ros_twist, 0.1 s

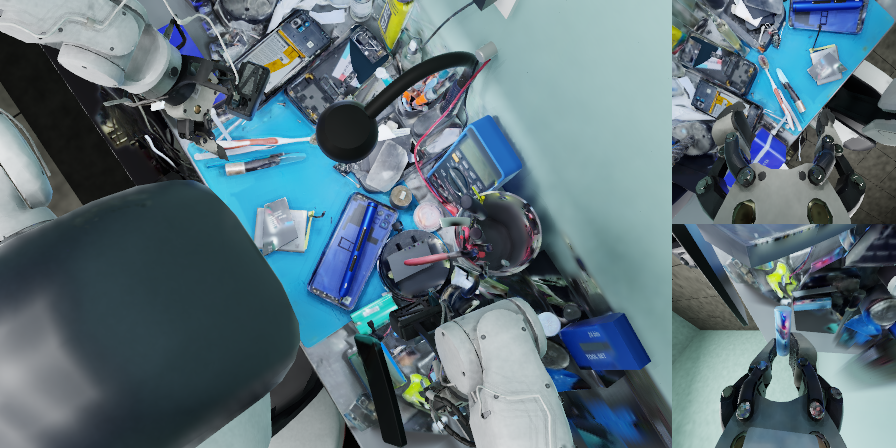R 283 -235 135, -21 -21 -96, 97 -20 -16, 17. L 263 252 130, 33 -47 -82, -82 -58 0, 90. Camera 190 -96 1269, 9 13 -99, 82 -58 0

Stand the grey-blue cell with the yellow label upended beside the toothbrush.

right_twist: {linear: {x: -0.035, y: 0.225, z: 0.098}, angular: {x: 0.88, y: -0.11, z: -0.36}}
right_gripper: {position: 0.004}
left_twist: {linear: {x: 0.000, y: 0.000, z: 0.000}, angular: {x: 0.00, y: 0.00, z: 0.00}}
left_gripper: {position: 0.090}
